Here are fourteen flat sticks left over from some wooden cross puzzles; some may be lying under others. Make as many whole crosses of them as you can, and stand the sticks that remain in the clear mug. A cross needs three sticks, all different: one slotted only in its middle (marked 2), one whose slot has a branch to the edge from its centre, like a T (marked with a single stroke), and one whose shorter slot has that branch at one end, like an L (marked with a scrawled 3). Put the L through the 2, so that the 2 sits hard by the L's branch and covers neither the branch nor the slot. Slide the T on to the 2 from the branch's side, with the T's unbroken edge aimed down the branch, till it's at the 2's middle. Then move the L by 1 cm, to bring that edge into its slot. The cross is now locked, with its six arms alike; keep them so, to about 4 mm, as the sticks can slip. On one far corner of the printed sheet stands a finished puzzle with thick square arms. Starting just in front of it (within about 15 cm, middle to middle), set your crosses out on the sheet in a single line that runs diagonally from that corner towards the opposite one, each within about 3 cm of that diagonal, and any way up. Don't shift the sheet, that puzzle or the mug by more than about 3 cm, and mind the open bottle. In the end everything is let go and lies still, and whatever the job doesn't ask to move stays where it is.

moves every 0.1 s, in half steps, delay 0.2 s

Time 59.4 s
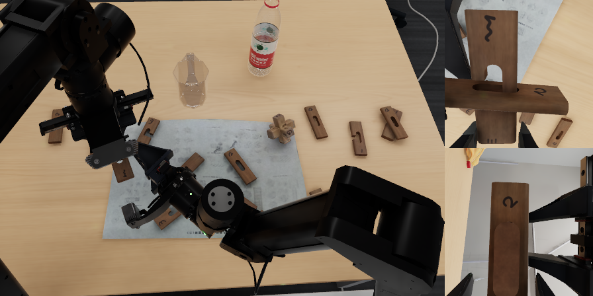C562 R466632321424490564503401487045 L456631324501600497409499460028

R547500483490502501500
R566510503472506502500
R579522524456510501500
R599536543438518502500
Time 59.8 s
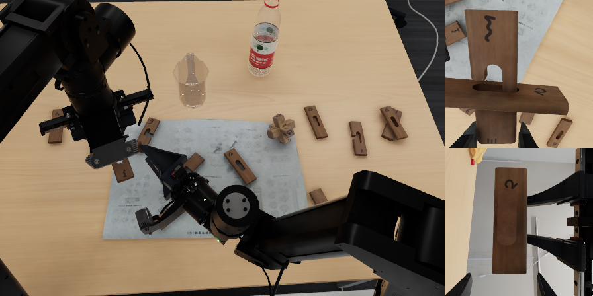C562 R475632319425494566503400494045 L456631324501600497409499460028

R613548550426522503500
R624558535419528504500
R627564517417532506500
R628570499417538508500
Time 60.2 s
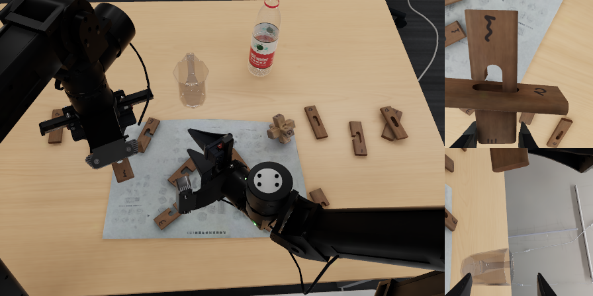C562 R494636328435516574507404528045 L456631324501600497409499460028

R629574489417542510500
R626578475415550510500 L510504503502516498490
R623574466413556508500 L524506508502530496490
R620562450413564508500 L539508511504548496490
